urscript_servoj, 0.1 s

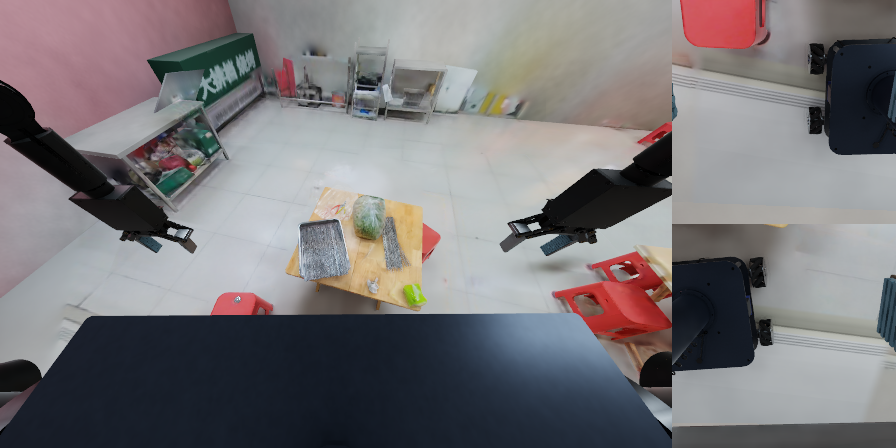R joints 30 2 -112 106 117 33, 328 -437 653, -1 4 -100, -8 -100 -4, 84. L joints -22 8 -111 79 -110 151, 366 423 596, -1 0 -100, -3 -100 0, 84. Torso joints 351. Base. Camera 110 -1 1035, 61 0 -79, -1 -100 0
servoj([0.5219, 0.0412, -1.9606, 1.8505, 2.0340, 0.5842]) # right
rq_move(0) # right
servoj([-0.3845, 0.1331, -1.9442, 1.3723, -1.9123, 2.6284]) # left
rq_move(0) # left
set_torso([0.351])
set_base([0.000, 0.000, 0.0000])

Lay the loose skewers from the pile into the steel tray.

set_base([0.009, -0.004, 0.0183])
